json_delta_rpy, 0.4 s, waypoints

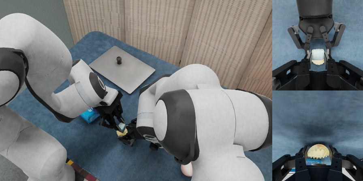R 306 148 20, -14 70 -70, -98 -20 0, 45. L 303 169 80, 8 -48 -88, -99 -13 -2, 27. Camera -62 -162 943, 51 34 -79, 56 -83 0

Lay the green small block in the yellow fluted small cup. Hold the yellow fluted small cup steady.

{"right": {"position": {"x": 2.9, "y": -2.8, "z": 0.0}, "rotation": {"roll": 0.1, "pitch": 0.0, "yaw": -0.4}, "grip": 0.35}, "left": {"position": {"x": 3.4, "y": -1.8, "z": -13.6}, "rotation": {"roll": 0.8, "pitch": 1.2, "yaw": -0.5}, "grip": 0.14}}
